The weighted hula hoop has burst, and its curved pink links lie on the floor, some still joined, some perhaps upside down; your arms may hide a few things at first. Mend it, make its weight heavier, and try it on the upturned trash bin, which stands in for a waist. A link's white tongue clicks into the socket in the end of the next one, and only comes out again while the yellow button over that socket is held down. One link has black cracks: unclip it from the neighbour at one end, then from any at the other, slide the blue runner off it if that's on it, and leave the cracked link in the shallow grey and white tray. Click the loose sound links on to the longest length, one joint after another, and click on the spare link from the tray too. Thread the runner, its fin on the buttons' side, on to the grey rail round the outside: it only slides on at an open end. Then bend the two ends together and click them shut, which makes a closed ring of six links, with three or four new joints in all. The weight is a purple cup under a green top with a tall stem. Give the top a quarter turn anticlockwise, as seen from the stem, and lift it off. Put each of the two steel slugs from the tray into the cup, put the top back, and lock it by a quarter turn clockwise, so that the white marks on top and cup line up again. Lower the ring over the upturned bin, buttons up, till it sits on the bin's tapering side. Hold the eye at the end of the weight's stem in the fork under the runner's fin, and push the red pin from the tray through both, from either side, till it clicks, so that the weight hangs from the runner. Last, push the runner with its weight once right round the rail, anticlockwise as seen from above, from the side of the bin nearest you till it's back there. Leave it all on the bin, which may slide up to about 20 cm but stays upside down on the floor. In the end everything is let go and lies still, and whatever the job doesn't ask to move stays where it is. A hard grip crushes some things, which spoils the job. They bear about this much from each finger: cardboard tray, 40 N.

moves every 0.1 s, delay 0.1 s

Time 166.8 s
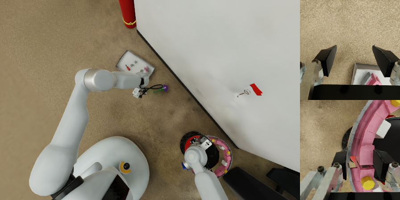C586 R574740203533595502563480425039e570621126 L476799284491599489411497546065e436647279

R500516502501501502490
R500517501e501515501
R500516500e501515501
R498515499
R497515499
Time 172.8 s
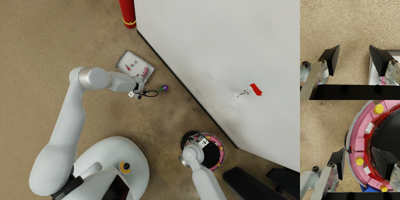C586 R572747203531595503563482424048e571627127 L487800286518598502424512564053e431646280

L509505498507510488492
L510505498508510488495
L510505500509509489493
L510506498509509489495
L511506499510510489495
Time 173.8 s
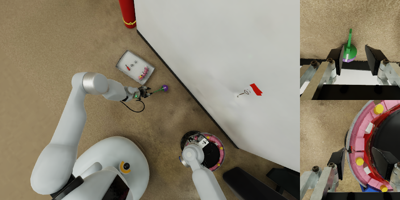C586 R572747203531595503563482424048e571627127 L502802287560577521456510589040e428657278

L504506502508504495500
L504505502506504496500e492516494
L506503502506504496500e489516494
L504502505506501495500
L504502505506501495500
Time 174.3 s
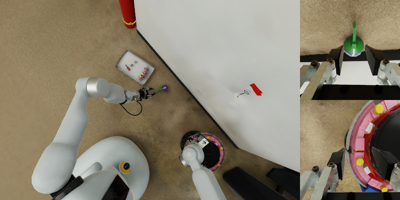C586 R572747203531595503563482424048e571627127 L506804287570566525465501594040e428666274

L504503501506502496500
L505502501505503497500e490514494
L501503501503502499500e488510497
L497501507
L498500504
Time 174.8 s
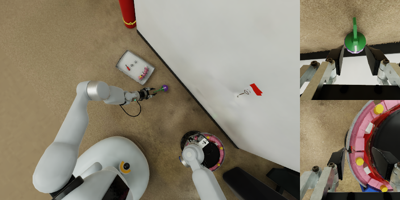C586 R572747203531595503563482424048e571627127 L509804287575560527468496595040e426671272

L498500502
L498501502
L498501502
L498501502
L498500501
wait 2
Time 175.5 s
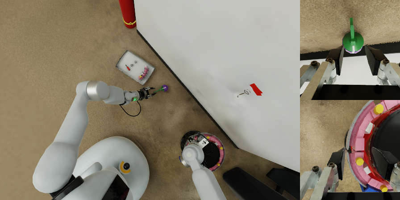C586 R572747203531595503563482424048e571627127 L508804288575560528468496595040e426672271

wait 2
L503503500498498500500
L506505501496497500500
L513509502494497500500
L517512504494497499500e498517490
L513508504497498499500e494515491
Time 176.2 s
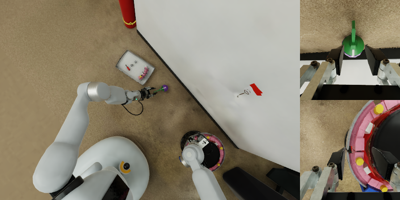C586 R572747203531595503563482424048e571627127 L512808288574562526464503593040e426674270

L509508505
L511508504
L512508503499499500500
L509506502
L505503502
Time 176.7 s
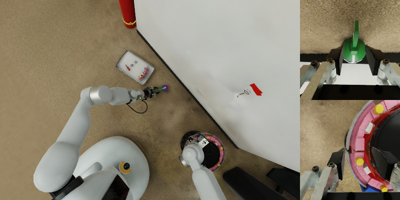C586 R572747203531595503563482424048e571627127 L516811290573563527462504593040e427680266

L504503501e497508494
L506505500e497510493
L506505502
L506504502
L505503500500500499478
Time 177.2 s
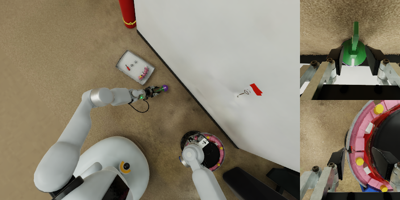C586 R572747203531595503563482424048e571627127 L518813291573563527462504592040e427683263

L504503500500500499478
L502501499500500500467
L502499499500500500478
L502499500500500500490
L501499501500500500490
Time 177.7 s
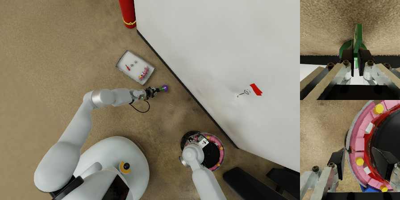C586 R572747203531595503563482424048e571628126 L519814291573563527462504592010e428684262

L501499501500500500490
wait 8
R495500498502502501505 L500495500
R491500497503504503505 L500490500
R481500493505508506507 L500479499499500500490
R473500492508511508505 L499471496497500500490
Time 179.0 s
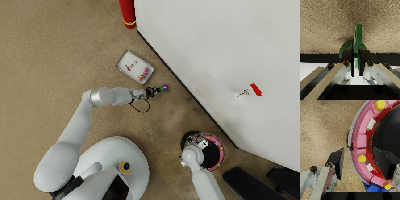C586 R569746202528596506558488419053e571629123 L519810291573563527462504592010e426680266

R466501490509512509507 L498473490493498501490
R465501490509513510505 L496481483489496503490
R465504493508513511506e498520471 L496490477485495504490
R468507496508513510505e497524473 L497494477483494503490e485492506
R470514501508514511507 L496496477483494504490e485495503
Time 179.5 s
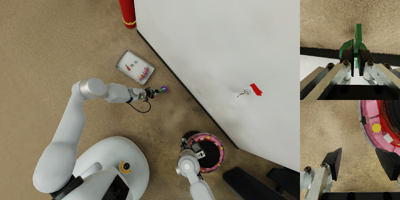C586 R555747198515598516540508409061e571634112 L517802285568571519455519588010e420670273

R473519506507513512505 L494498478483493505490
R478523509506514512507 L494498477483493505490
R481525510506515511505e492534488 L495497478484493505490
R482526509506514511507e489539486 L496496480484493505491
R480526509505514513500 L495497479484492506490
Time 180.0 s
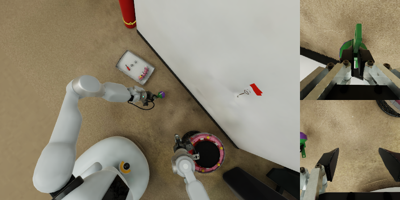C586 R541759203498596528510528405071e567650106 L512802272557582501440540570010e415668274

R481526510504514513506 L495497480485492507490
R482526511504514512500e485536490 L495498480485493507490
R481526510504514513507e481540487 L496497481486492507490
R480527510504514514505 L494498482486491508490
R480526510503514514505 L494498479486492508490
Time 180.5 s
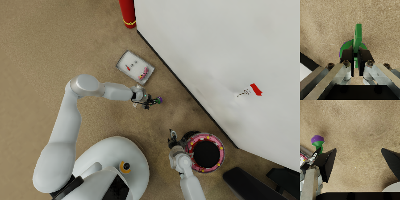C586 R531771208485592537482535408079e560666101 L509801263546588487426547549010e415667275

R481526510502513514500 L494499480486492509490
R480527510502513514500 L494499479486492509491
R480527510502514515500e459548487 L495500478487492509490
R480527509501513516500e456546490 L493501478487492510490
R481527509500513516500 L493500478487493511490
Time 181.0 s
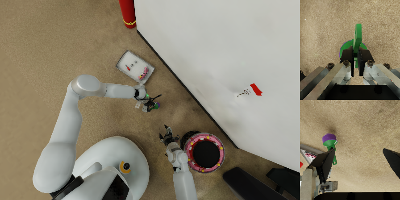C586 R518785215470583548451529418082e543687097 L504801251533589468412541522010e417668274

R483528509500513515500 L494500479488493511490
R481528509500512516500e452535502 L494500479488492511491
R481528508499512516500e450533506 L493500478488492512490
R483527507499512515500 L493501480489493512490
R491518502499507510500 L498501487493496507490e503509494
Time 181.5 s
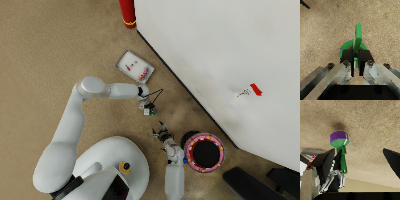C586 R508796220460573555431515430082e524703099 L501800241521586454403525503010e420671272

R493516501498506508500e474513508 L497501489494496506490e502509494
R492514506499506509500e471514511 L495500487493495508491
R488515504499506509500 L496501486493496508491
R496512499499504505500 L499501491496497504490
R498507500499502503500e482507506 L498501493497498504490
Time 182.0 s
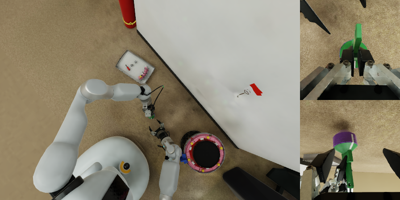C586 R502804222455567559422503437082e511710104 L499801235514582445401512493010e423675270

R498505502500502503500e478508507 L496500491496497506490
R497504502500503504500 L498501491496497505490
R499506498499502503500 L498501491496498504491
R498504499e483505506 L497501493496498504490
R498502500e479506507 L498500492497498504491
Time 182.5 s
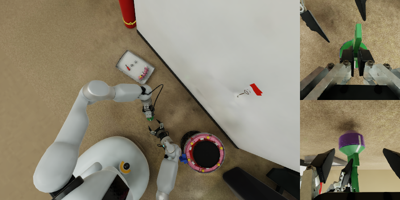C586 R501806223454566559421500439082e505712106 L497801232510579440401503488010e425676269

L498501492497498504490
R501501498 L499501493497499503490
R500501498 L500501497
R500501498e493502502
Re493502502 L500500498
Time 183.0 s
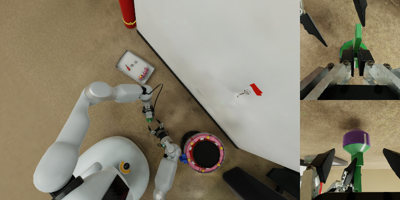C586 R501806223454565560421499439082e500713108 L497801230507578437401498486010e426677268

L500500497
L500500497
L500500498
hold
hold
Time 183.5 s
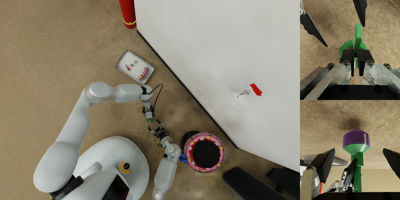C586 R501806223453565560421499439082e499713108 L497801229507577437401498486010e426678268

hold
hold
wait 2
R498503502 L500502500
R497506503 L500504500
R496511507 L500507500
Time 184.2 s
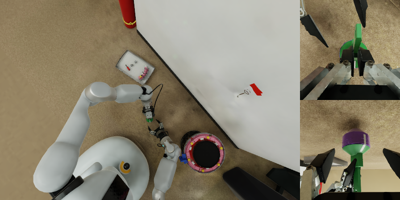C586 R500807223453565560421499439082e498714110 L497802229507577437401498486010e427678267

R495515511 L500509500
R492516512e493502520 L500507501
R493515510e493502518 L499505501
R495511510 L499504502
R500507506 L500502501
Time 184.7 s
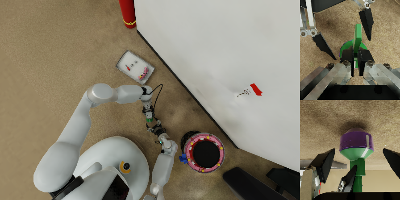C586 R496814228453565560421499439082e496714117 L496804229507577437401498486010e428680266

R499505505 L500501501
R498505505
R497505506
R498505506
R498504505 Le496503498
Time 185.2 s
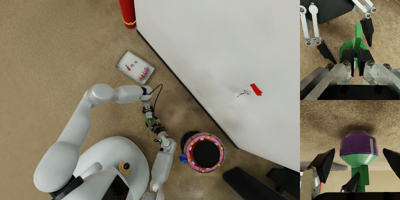C586 R494817230453565560421499439082e496714120 L497804229507577437401498486010e428680265

R498503504500501500486 Le496504498
R498503504500501500486
R499502503500500500467
R501501502500500500474
R502500502500500499483
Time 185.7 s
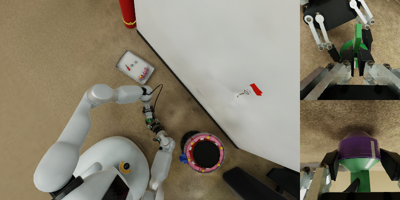C586 R493818232454565560420498440058e495714122 L497804229507577437401498486010e428681265

R501500501500500500488
R501500500500500500488
R501500500500500500488
hold
hold
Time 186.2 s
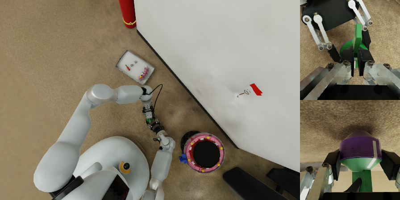C586 R493818232454565560420498440058e496714122 L497804229507577437401498486010e426681265

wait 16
L500500500500496500490
L500500500499492500490
L500500500499487499490
L500500500500483499490
L499499500499481500490
L499499500499482500490
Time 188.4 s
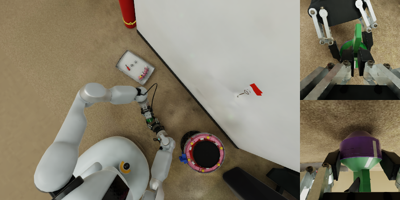C586 R494818232454565560420498440058e496714122 L497805230523577440408498462010e417680266

L500499500500482500490
L500499500500482500490
L500499500500482500490
L500499500500481500490
L500499500500481500490e473503493
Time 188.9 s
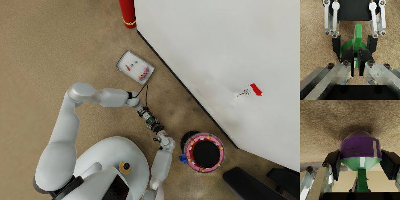C586 R494818232454565560420498440058e496714122 L497805230540577450423498436010e404680266

L500499500499482500490
L500499500499482500490
L500499500500481500490
L500499500500481500490
L499499500500482500490
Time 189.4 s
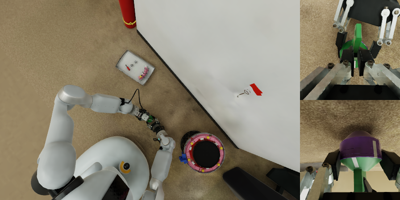C586 R494818232454565560420498440058e496714122 L497805231555577468452498412010e392681262

L500499500500482499490
L500499501500481499490
L500499501499481500490
L500499501499481500490
L501500500500481500490
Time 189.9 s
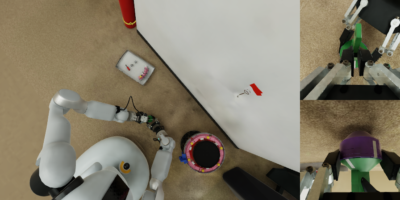C586 R493818232453565560420498440058e496714122 L496804232563577488484498401010e386684256

L500500500500481500490
L500500500500483500490e491514480
L500500500500484500490e492514480
L501500500499489500490
L501499500499495500490
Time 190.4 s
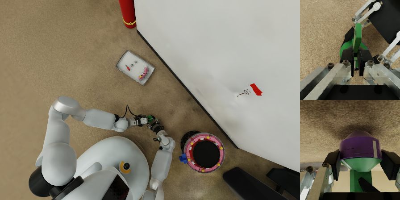C586 R493818232453565560420498440058e496714122 L496804232564577506511498401010e382689249

L501496500
L501493500
L501488500
L501484500
L502484499
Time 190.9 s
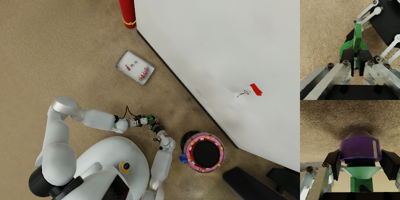C586 R494818232454565560420498440058e496714122 L495802233563577507512499401010e381689249

L504484498
L503490498
L503495499
L503498498
L503498498
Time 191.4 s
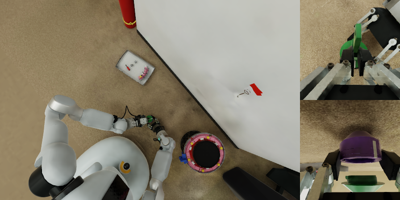C586 R494818232454565560420498440058e496714122 L495797233563577507512499401010e379687250

L503498498
L502499498
L502499499
hold
hold
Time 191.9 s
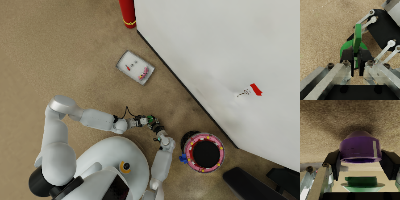C586 R494818232454565560420498440058e496714122 L496797233564577507513498401010e379686251

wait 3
L493496500
L487492500
L473491500
L466490499
L473495499
L474506497500502501490
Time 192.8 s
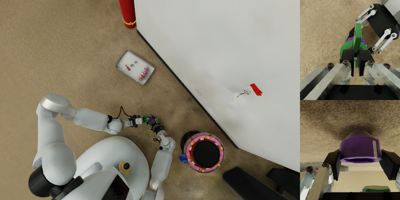C586 R494818232454565560420498440058e496714122 L485793233564577507513498401010e373680252

L471514498
L468519499
L475523499
L481524499
L482525498
